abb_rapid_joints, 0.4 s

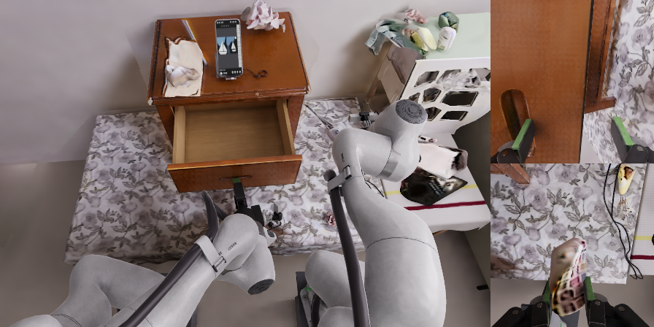R joints -20 -43 6 -152 9 117 -24, 357 -381 343, 17 2 -99, 13 -99 0, 37. L joints -16 -40 -59 -159 52 134 -30, 291 2 299, 91 18 -36, -35 -8 -93, 91. Camera -104 -31 1187, 48 1 -87, -1 -100 -1
T_ROB_R: MoveAbsJ [-19.8,-43.2,5.6,-151.7,8.8,117.3,-24.2], vmax, fine, tool0;
T_ROB_R: g_MoveTo 37.3;
T_ROB_L: MoveAbsJ [-15.9,-40.3,-59.2,-159.0,51.6,134.4,-29.6], vmax, fine, tool0;
T_ROB_L: g_MoveTo 90.8;

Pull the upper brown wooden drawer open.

T_ROB_R: MoveAbsJ [-19.8,-43.2,5.7,-151.7,8.8,117.3,-24.2], vmax, fine, tool0;
T_ROB_R: g_MoveTo 0.5;
T_ROB_L: MoveAbsJ [-16.9,-38.1,-59.5,-160.8,49.5,134.4,-30.6], vmax, fine, tool0;
